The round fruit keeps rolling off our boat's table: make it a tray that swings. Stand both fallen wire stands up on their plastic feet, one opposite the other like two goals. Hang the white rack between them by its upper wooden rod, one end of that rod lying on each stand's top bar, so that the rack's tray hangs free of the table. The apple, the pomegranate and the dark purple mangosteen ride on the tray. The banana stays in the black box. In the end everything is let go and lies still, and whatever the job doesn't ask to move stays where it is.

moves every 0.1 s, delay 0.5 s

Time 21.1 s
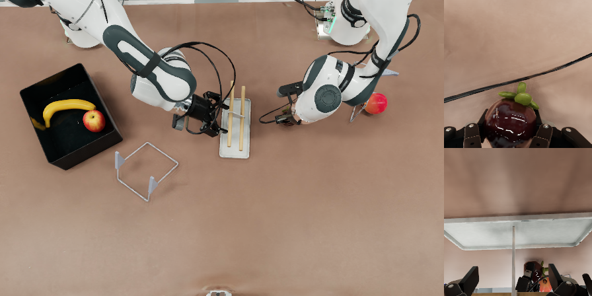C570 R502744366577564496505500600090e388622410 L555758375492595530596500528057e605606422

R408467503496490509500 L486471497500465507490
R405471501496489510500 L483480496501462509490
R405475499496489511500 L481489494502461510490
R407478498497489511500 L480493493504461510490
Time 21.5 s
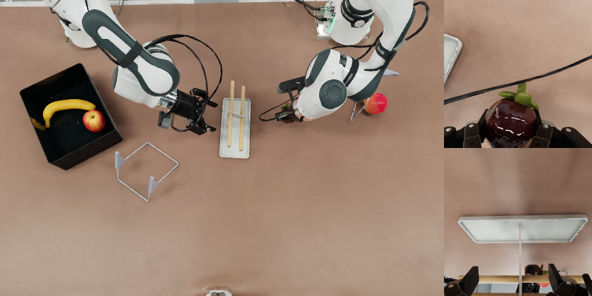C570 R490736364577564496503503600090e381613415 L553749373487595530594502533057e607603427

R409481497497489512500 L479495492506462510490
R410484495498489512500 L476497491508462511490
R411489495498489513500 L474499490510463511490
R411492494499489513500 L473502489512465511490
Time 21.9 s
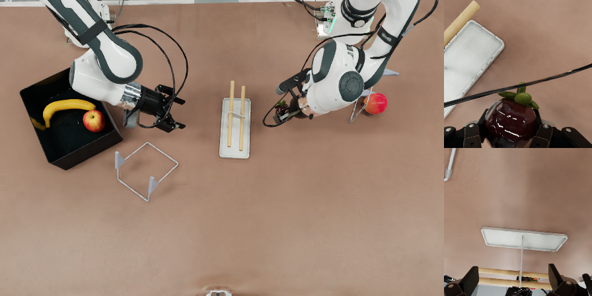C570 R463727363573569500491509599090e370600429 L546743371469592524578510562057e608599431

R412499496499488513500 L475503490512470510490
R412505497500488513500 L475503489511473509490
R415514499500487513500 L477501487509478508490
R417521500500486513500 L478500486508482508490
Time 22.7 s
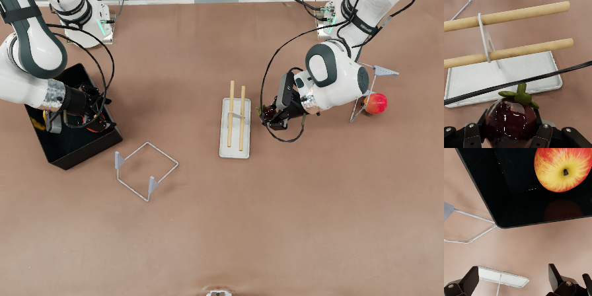C570 R406723361554583513466508594090e360592445 L531744369437578507518505598057e609602427

R470526494501492506500 L496494490499497501490
R478521490500494505500 L497494490
R486515487499495504500 L497494490
R490510484498496504500 L497494491
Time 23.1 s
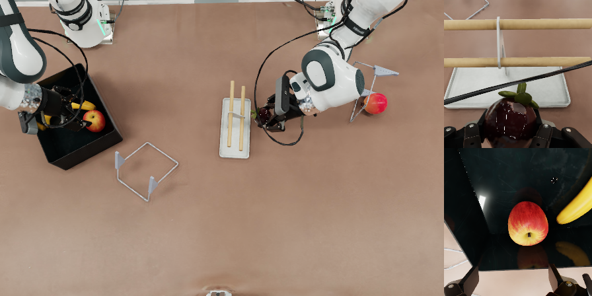C570 R384729365544588518455503589090e357593444 L527746368433574505506499600057e609604424

R492508482497497504500 L497495492
R493507482497497504500 L498497495
R493507482498497503500 L499498498
R493507483498497503500
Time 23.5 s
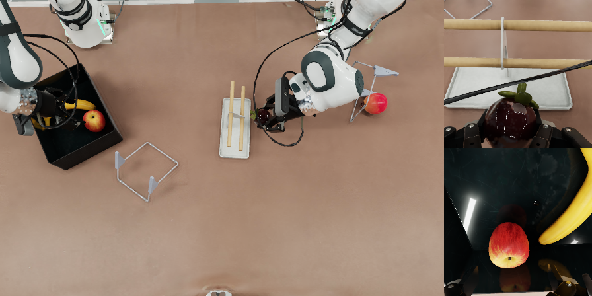C570 R376735368540589523451500587090e355594440 L526746368432573504504498600057e609605423

R495507484498498502500
R498506487
R500505492
R501502497
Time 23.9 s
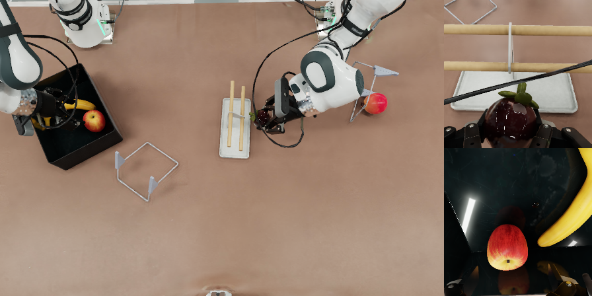C570 R375735368539589523450500586090e355594440 L526744366432573502503500600057e609605423

hold
R501498501
R500497502
R500497502
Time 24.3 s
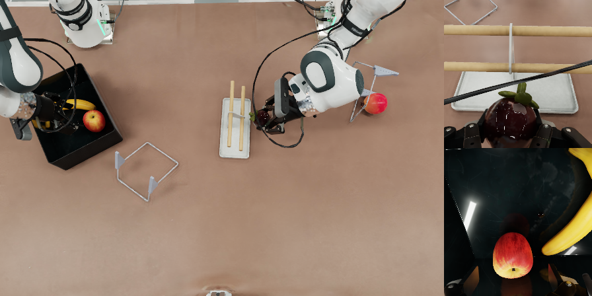C570 R373737364537590522448500585090e354595437 L526744365431573502503500600057e609605423

R500497502
R500497502
R500497502
R500497502
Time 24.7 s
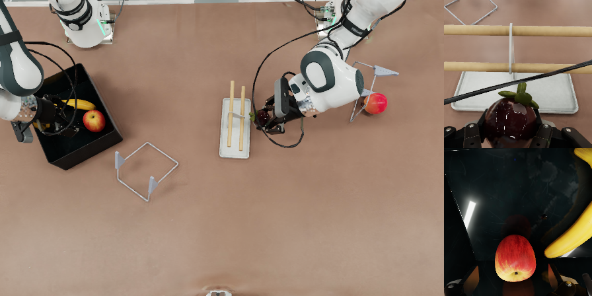C570 R374738363537590522448500585090e354596436 L526744365431573502503500600057e609605423

R500497502
R500497502
R500498502
R500498503
R500499503
R500500504
R500500503
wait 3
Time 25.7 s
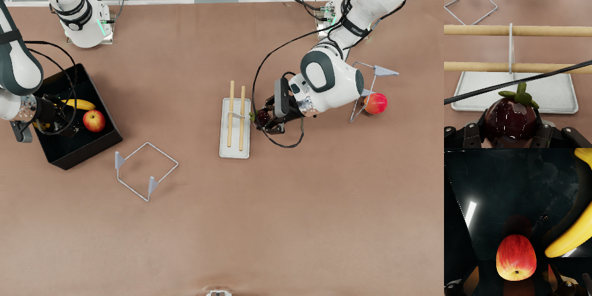C570 R374737363536591522448501585090e354595436 L526744365431573502503500600057e609605423

hold
R503506501 L498502500
R506511502 L495503500
R511520504 L486508500500501500490
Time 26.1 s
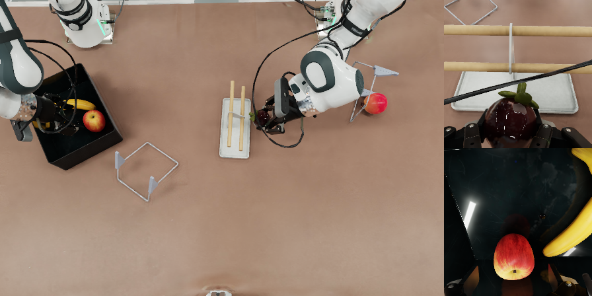C570 R374737364536591522448500585090e354595437 L526744365431573502503500600057e609605423

R515529505 L478512499
R518534504 L469517497500502500490
R520538503 L463521494500502500490
R519540502 L463522493
R519540501 L465522493
R516535499 L471521494
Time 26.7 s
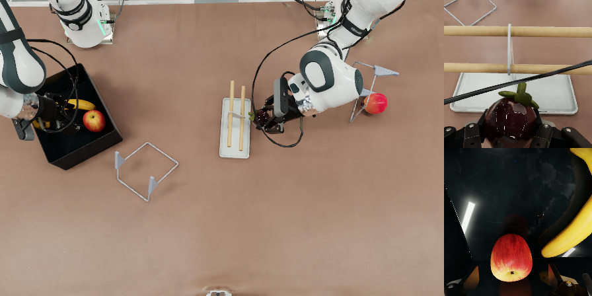C570 R374739366535591522447500585090e354595436 L525745366432573503503500600057e608605423

R515529498 L476519494
R512521497 L482515494
R510514495 L486513493
R508510494 L490509493
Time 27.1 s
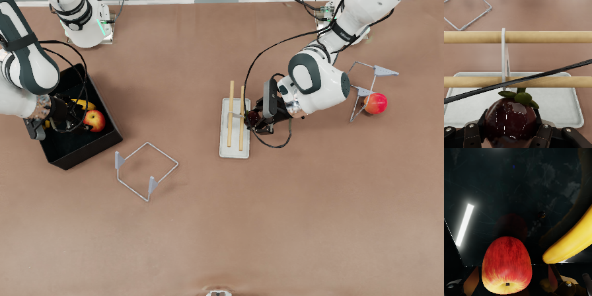C570 R377747368534591522448499585090e355597433 L517749367432573504505499600057e606609418

R508508494 L493506493
R508508494 L494504494
R508508494 L494504495
R507508494 L494504495
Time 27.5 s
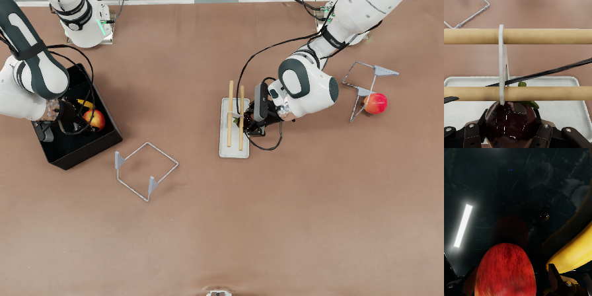C570 R380753370534591523449498586090e355599428 L511753367432573505505498600057e603614414

R504507495 L494504495
R502505495 L495504496
R500502496 L497504497
R499500498 L499503498
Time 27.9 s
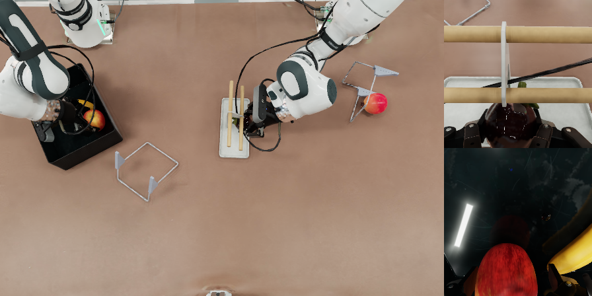C570 R380753370535591522448499586090e355599428 L511754366432573505505498600057e603615413

R499498499 L501502498
R499497501 L502500498
R499497502 L502500498
R500497502 L502500499
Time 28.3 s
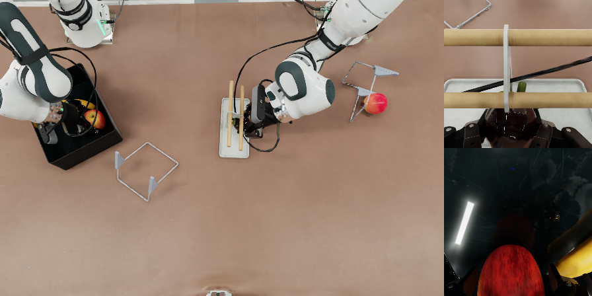C570 R382755369536591522448500585090e354601425 L509755366432573504505499600057e602616413

R500498502 L502500499
R500498502 L502500499
R500498502 L502500499
R500498502 L502500499
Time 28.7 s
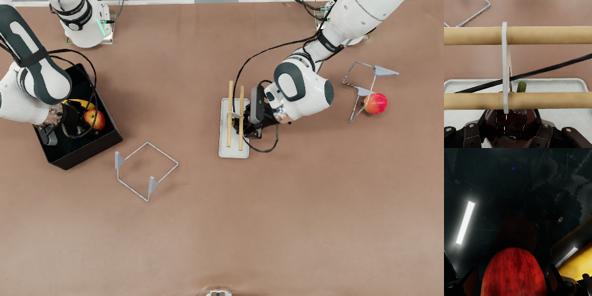C570 R382756368537590522448500585090e354601425 L509755366432573504505499600057e602616412

R499498502 L502500499
R499498502 L502500499
R499498502 L502500499
R499498502 L502500499
R500498502 L502500499
R499498502 L502500499
R499498502 L502500499
R500498502 L502500499
R500498502501500501460 L502500499500500500533
R499498502501500501460 L502500499500500500533
R499499501501500501460 L502500499500500500533
R499500501500500501460 L501499499500500500526
R499501501500501501460 L499499501500501500515
R499501500500501501460 L498498503
L498498503
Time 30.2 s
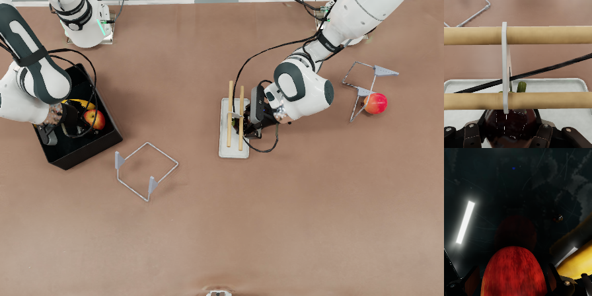C570 R382755368537590522448500585079e354601425 L509755365432573504505500600060e602616412

L499498502
L500498501
L501498501
hold
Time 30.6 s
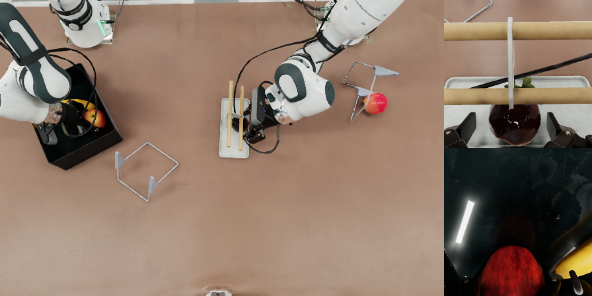C570 R382755369537590522448500585069e354601425 L510756365432573503505500600090e602617412

hold
hold
hold
L502499500
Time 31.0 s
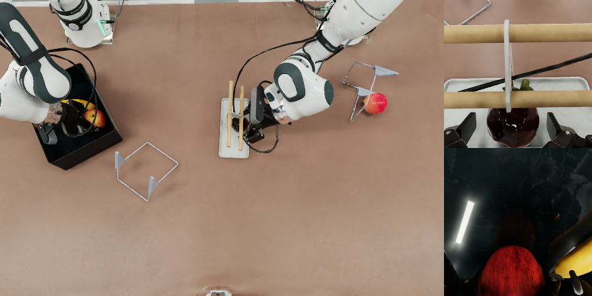C570 R382755369537590522448500585069e354601425 L509756365432573504505500600090e601617412

R499494500 L507494500
R499487500 L511489499
R497469499 L521478499
R496453500 L530468500
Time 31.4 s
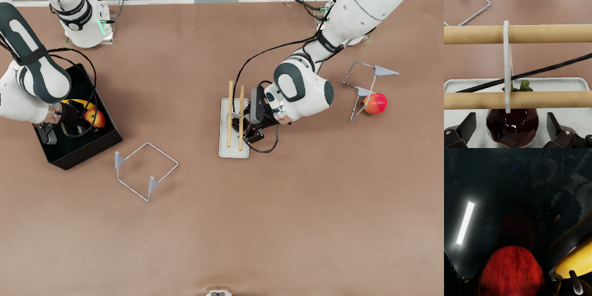C570 R382755368537590522449500586069e354601426 L509755365432573504506500600090e601617412

R494434500 L541461503503498499500
R493421499 L549456505505497498500
R495419498500496499490 L557459505511492497500
R498422496499493497490 L562463504516487497500
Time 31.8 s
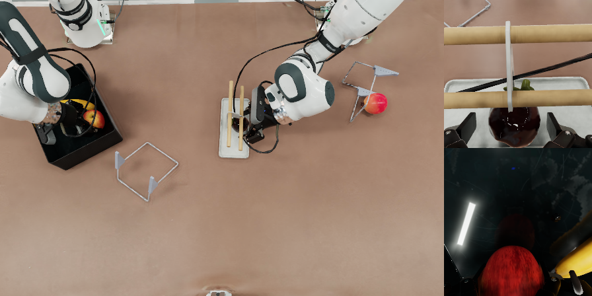C570 R381754367536591521449500586069e354600427 L509755364432573504506501600090e602616413

R508439495496486493490 L567469502522482496500
R517456493494480490490 L570474501525479495500
R527473491490472485490 L570478500527478494500
R537482488488466482490 L569481499528477494500
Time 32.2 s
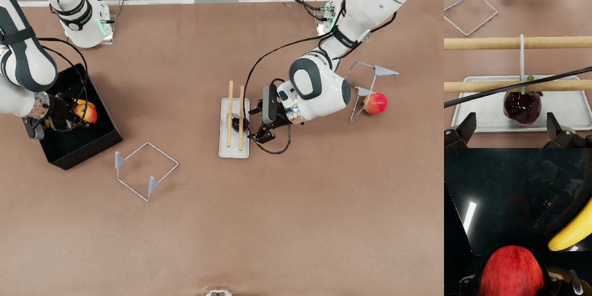C570 R380737366536591521449500586069e356595438 L518745361431572505505498600090e607609419

R546489486486464479490 L568484498528476494500
R551492484485463478490 L567487498528475494500
R555498482484464477490 L566489499528475493500
R556503481484464476490 L564491499528475493500
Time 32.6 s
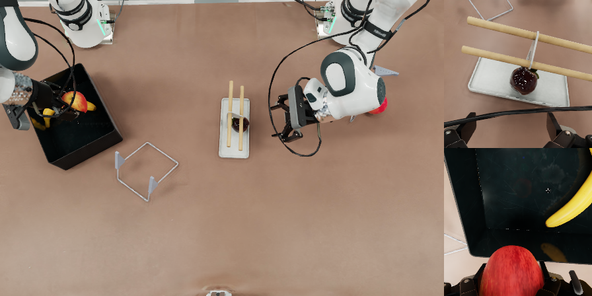C570 R382718366537590521439507579069e358591451 L537736360431572509488477597090e612601428

R557508481483465476490 L563492498528475493500
R557511480483465476490 L561492496528475493500
R557514479481467476490 L561493496528475492500
R558515477480468476490 L561494496528475492500
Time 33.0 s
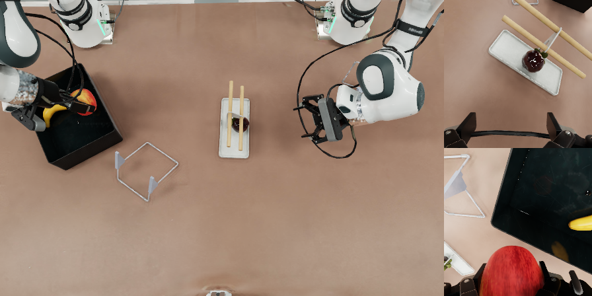C570 R393713364544587522419529551069e359591451 L558731358433573514465452581090e618598432

R558517476479469476490 L560496498527475491500
R559518477478470476490 L559499499527475491500
R560519477477471476490 L559502501528475491500
R560520477477471476490 L558504502528475491500
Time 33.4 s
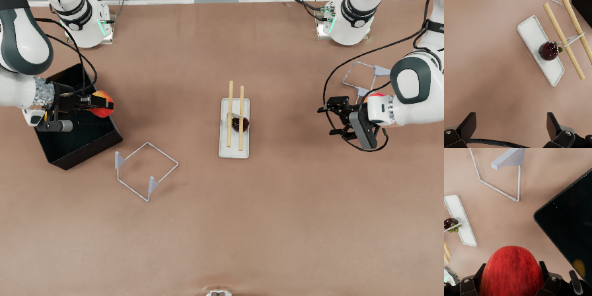C570 R407714363553581524415551513069e360592445 L578729358434573518444436552090e623598433

R561520477476472476490 L557507504529475491500
R561520476475473475490 L557509506529475491500
R562520476475475474490 L555511509529474491500
R562520476474476474490 L554512511530474491500
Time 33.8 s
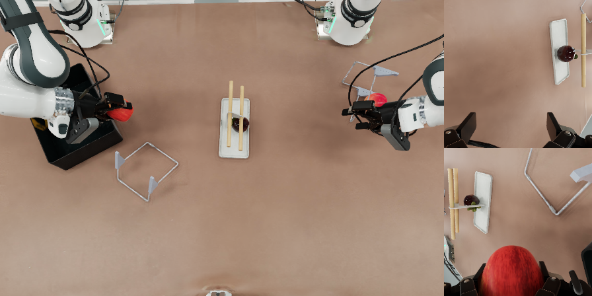C570 R422718361561575526429566475069e361595437 L598727360436573522428432517090e627598434

R563520477474477474490 L551515514530474490500
R563520477473478474490 L549517516530475490500
R564521477473479474490 L544521518530475490500
R565521476473480473490 L540524520530476490500
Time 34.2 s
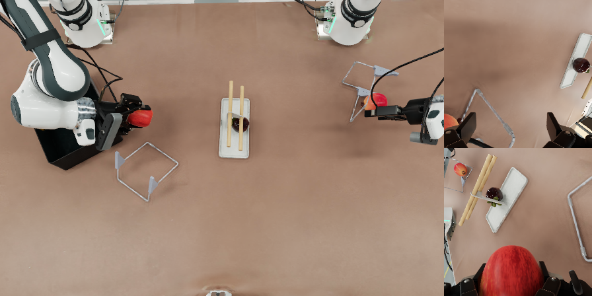C570 R438722359567569528455568441069e362600427 L616727364436573526423440478090e631599432

R565522476473482473490 L532527520528478491500
R565523475473483473490 L526529518526480492500
R561522476475486475490 L519527514521484494500
R557521476477489477490 L514525511518487495500
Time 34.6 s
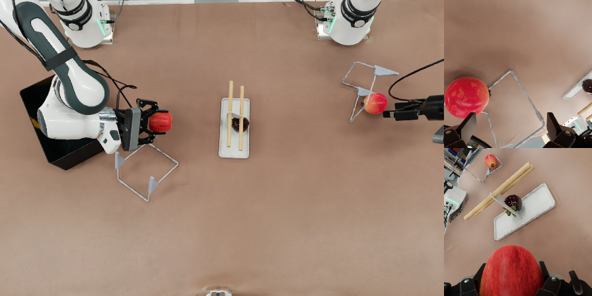C570 R453728357573561530487555417069e364607417 L632730370436570530429460442090e636602429

R549517477481492480490 L510519507513491497500
R542513478484495482490 L508514503510493498500
R533508479488497485490 L506510500506496499500
R525505480492499487490 L504507497504498499500
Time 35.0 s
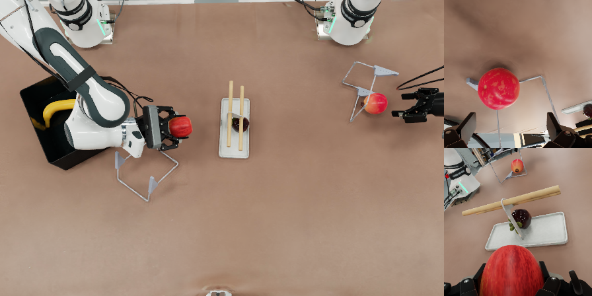C570 R469734355578553531517531406069e366617407 L641736378434567534443485419090e640605425

R518502481495501490490 L503505496
R513500483497502492490 L503504496
R511499485498503493490 L503505497
R510499486498503493490 L502505497
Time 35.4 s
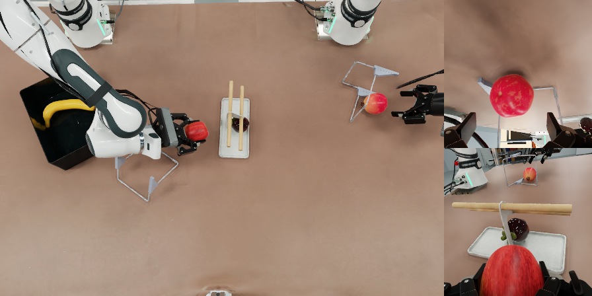C570 R481739354582548532532510406069e369627399 L644741382433565536451498413090e642608422

R509499487499503494490 L502505497
R509499487499503494490 L501504498
R508500488500503494490 L501503499
R505501491500502495490
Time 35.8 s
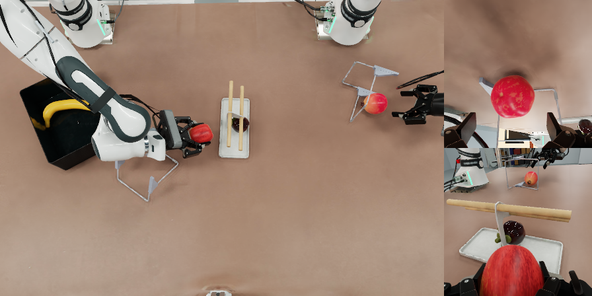C570 R484741352583545532534504406069e369631397 L644741382433565536452499412090e642609422

R502501495500501497490
R499500497 L499498500
R499498499 L499498500
R499497501 L499498500
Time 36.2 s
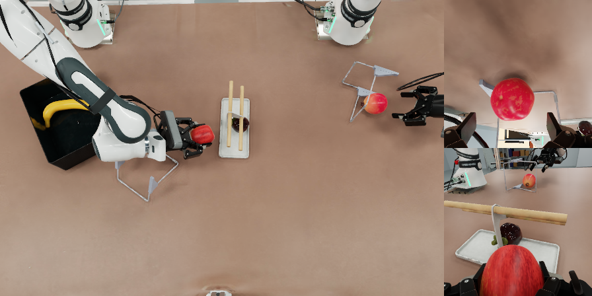C570 R485740351584544531533502406069e369632397 L645742381433564537452501412090e642610421

R499497503 L499498500
R499498504 L499498500
R498499503 L499498500
R497500503
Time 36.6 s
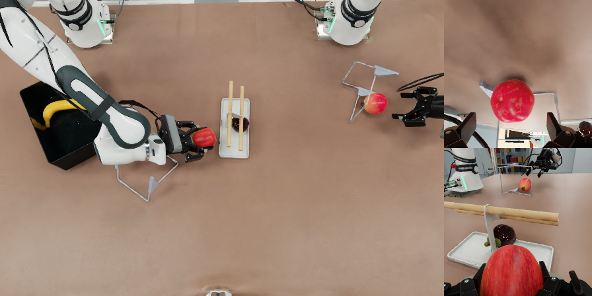C570 R486741348587541529532501405069e369635395 L645743381433564538452501412090e643610420

R497500503
R497500503
R497500503
R497500503
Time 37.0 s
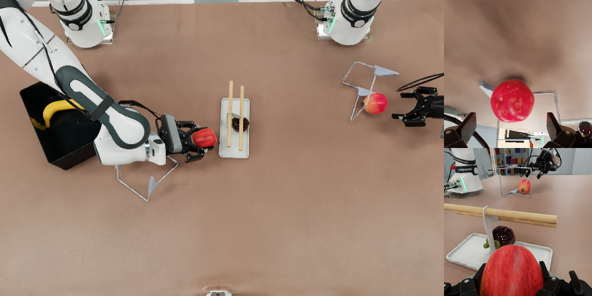C570 R487740348587540529531501405069e368635395 L645742381433564538452501412090e643610420

R497500503
R497500503
R497501502
R498501501
R498501500
L499500502
L499501502
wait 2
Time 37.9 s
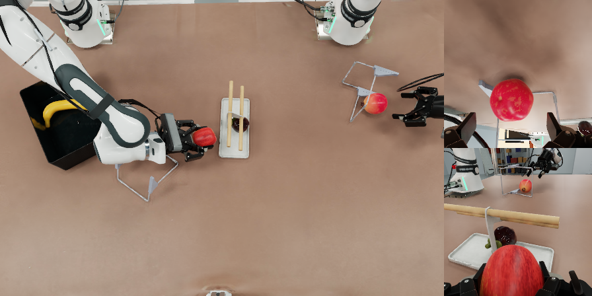C570 R486740349587541529532500405069e368634395 L645742381433564537452501412090e643610420

hold
hold
hold
hold
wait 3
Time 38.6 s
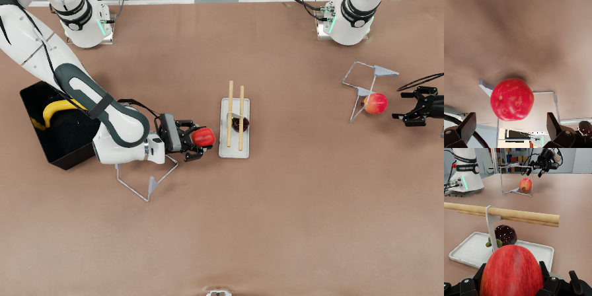C570 R486740349586541529532500405069e368634396 L645742381433564537452501412090e643610420

R504502499 L496504502
R507503499 L492509506
R517507497 L485516510
R527510495 L479522513
R537515492500499499490 L476524513
R546521491 L474525512
R548525489 L474524509497499501500
R547528487 L474524508496498501500
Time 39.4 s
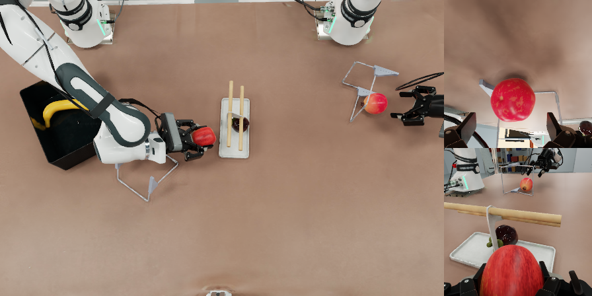C570 R486740350586541530532501405069e369634396 L644743382433564538452501412090e643610420

R542527486500502497490 L478520505496499501500
R538524486500502497490 L482517503497499501500
R534520486501502497490 L488512499497499501500
R532517486501502498490 L492509496497499501500
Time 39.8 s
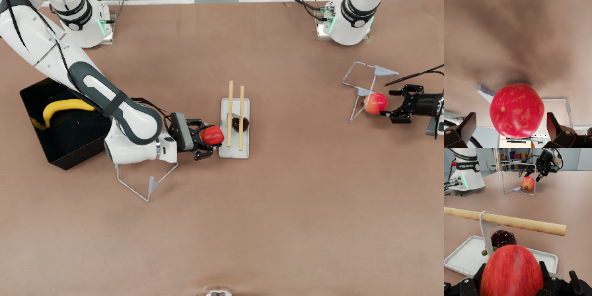C570 R495741351585543532535501406069e375637395 L638749388434564539451503413090e642610420

R529515486501502498490 L495507494497499501500
R527514487500502498490 L496506493497499501500
R520514488500503498490 L496506493497499501500
R515515489500503498490 L497506495
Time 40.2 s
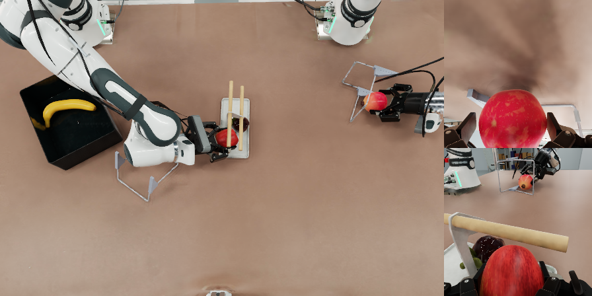C570 R506747351585543532535501406069e382645394 L632754391434564539451503413090e641610419

R508514490501503498490 L499505498
R505513490501502498490 L501504500
R503511490 L502504501
R503510491 L502503500
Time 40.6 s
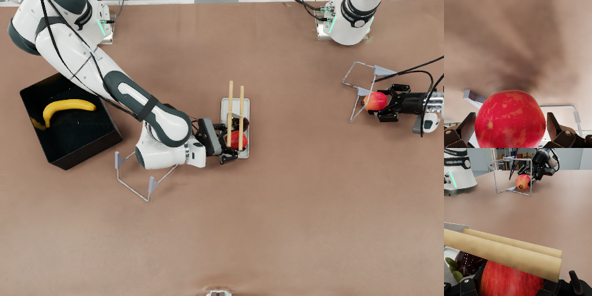C570 R514748350585542533536501407069e387651394 L631755390434564538452502412090e640610419

R503509492 L501502500
R503509493
R503509494
R503506496 L501500498
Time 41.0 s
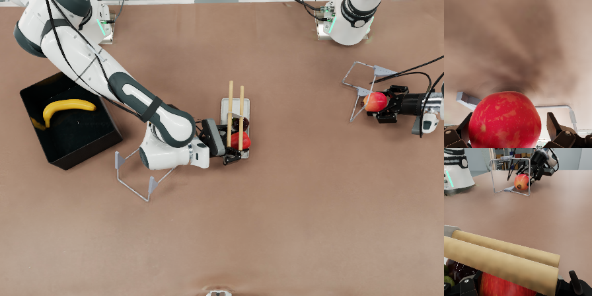C570 R516749349585542532535500406069e389653394 L630755390433565537452500412090e640610419

R503502498 L501500498
R502502499 L501500498
L501500498
hold
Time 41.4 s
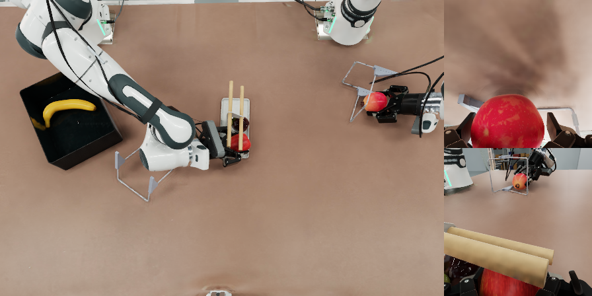C570 R516751348585542531534501406069e389654394 L630756390433565537452500412090e640611418

hold
hold
hold
hold
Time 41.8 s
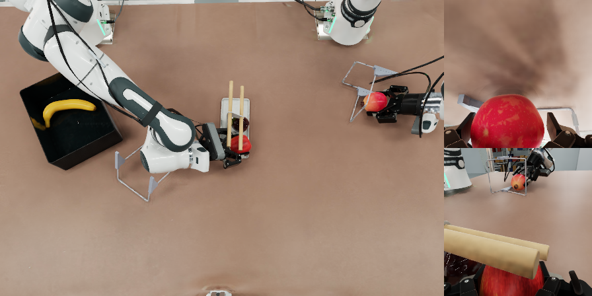C570 R517751347586541531534501406069e389656394 L630756390433565537452500412090e640611418

hold
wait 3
R500501500500501500514 L499499500500500501460
R500501500500501500514 L499499500500500501460
R500501500500501500514 L499499500500500501460
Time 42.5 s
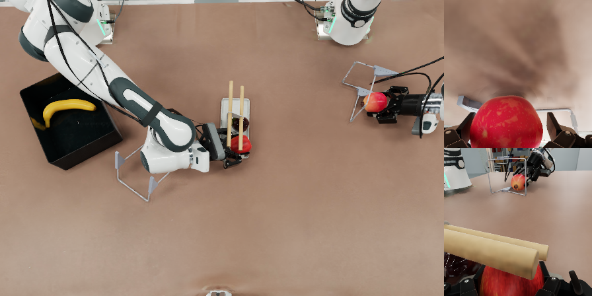C570 R517752347586541531534501406069e389657394 L631756390433565537452500412090e640611418

R500501500500500500507 L499499500500500501460
R500498500 L499499500500500501460
R500495500 L500498500500500500460
R500495500
R499496500
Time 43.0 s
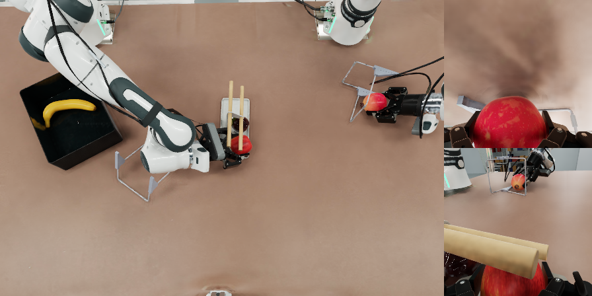C570 R517752347586541531534501406079e389657394 L631756390433565537452500412079e640611418

R498497501
R498498501
R498498501
R498498501
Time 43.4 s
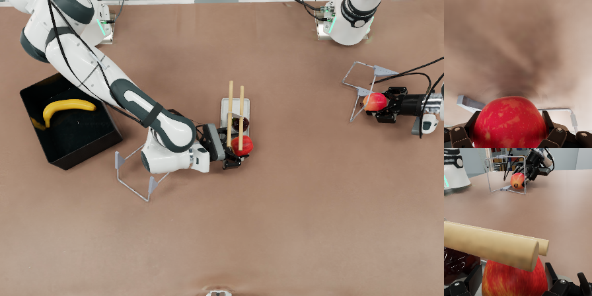C570 R517753347586541531533501406082e389658394 L631756390433565537452500412079e640611418

R498498501
R492495499 L500492501
R486492497 L500486501
R473487494 L500471500
R462482492 L501457500
R451478493499499502500 L504451491499499498490
R444475494498498504500 L506451483499499496490
R440476499493496510500 L506450468499498494490
R439478504488495517500 L504449456499497492490
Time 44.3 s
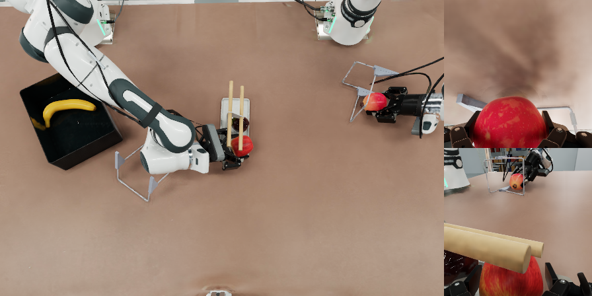C570 R516752345586541530533500406082e388657393 L630755389433564537452500412079e640610419

R437480509483494524500 L494445448499496490490
R435481511480494530500 L484441444499495489490
R433482512479494533500 L465443452499494491490
R433483513478494535500 L450447461499493493490
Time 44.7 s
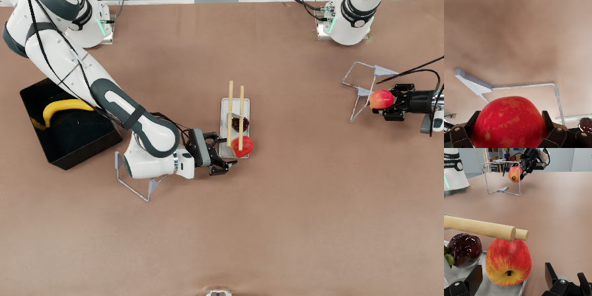C570 R505746339586542529532500405082e382650393 L630743384431564534454496411079e638606424

R434485514477494535500 L432458480500492496490
R436487514477494535500 L422469494500491497490
R437489516477493534500 L415485511500490498490
R439491517477493533500 L412497523500489499490
